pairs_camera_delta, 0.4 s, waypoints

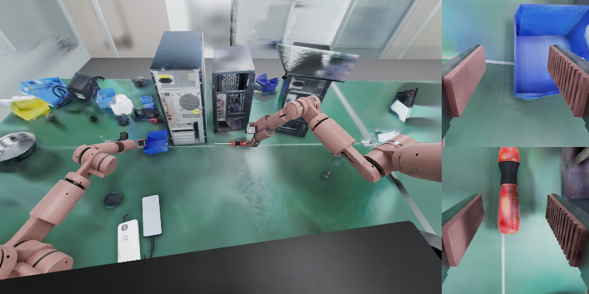R 127 -44 905, -31 22 93, -4 -97 22, 50. L -377 -20 881, 7 -13 99, 99 -14 -9, 50. Base. Head -6 50. Camera 756, 2 -63 -78

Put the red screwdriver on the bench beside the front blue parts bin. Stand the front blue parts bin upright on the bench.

R: position x=-5 y=+13 z=+39 rotation rx=-7.5 ry=+0.8 rz=+0.3 grip=-12 | L: position x=+4 y=+3 z=+42 rotation rx=-0.1 ry=-0.3 rz=+0.2 grip=-19 | base forward=+0 left=+0 turn_left=+0.0
